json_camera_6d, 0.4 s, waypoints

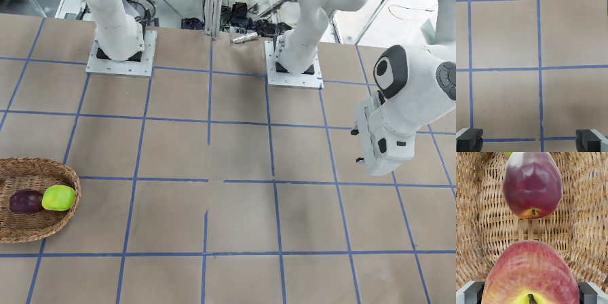R -687 116 664, -12 39 91, -2 92 -40, 70. L 361 -17 689, -11 39 91, -3 92 -39, 77. Camera 847, 12 -39 -91
{"right": {"position": [-0.687, 0.116, 0.664], "rotation": [0.993, 0.067, 0.097, -0.023, 0.917, -0.398], "gripper": 0.070}, "left": {"position": [0.361, -0.017, 0.689], "rotation": [0.993, 0.068, 0.095, -0.025, 0.919, -0.393], "gripper": 0.077}}

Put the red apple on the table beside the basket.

{"right": {"position": [-0.614, 0.077, 0.620], "rotation": [0.993, 0.064, 0.103, -0.017, 0.916, -0.400], "gripper": 0.065}, "left": {"position": [0.361, -0.017, 0.689], "rotation": [0.993, 0.065, 0.100, -0.021, 0.919, -0.393], "gripper": 0.078}}
